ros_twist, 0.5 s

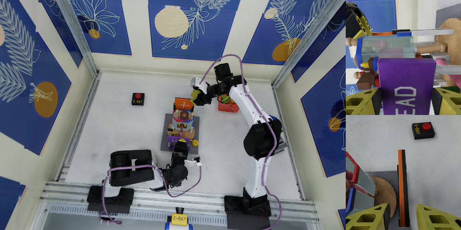R 439 -33 201, 9 76 -64, 100 -9 2, 25. L 239 3 113, 99 -12 -7, -7 4 -100, 49. Camera -119 40 946, 52 2 -85, 7 -100 2

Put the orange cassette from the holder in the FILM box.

right_twist: {linear: {x: 0.000, y: 0.001, z: 0.000}, angular: {x: 0.00, y: 0.00, z: 0.00}}
right_gripper: {position: 0.026}
left_twist: {linear: {x: 0.004, y: 0.000, z: -0.030}, angular: {x: 0.05, y: 0.01, z: -0.01}}
left_gripper: {position: 0.025}
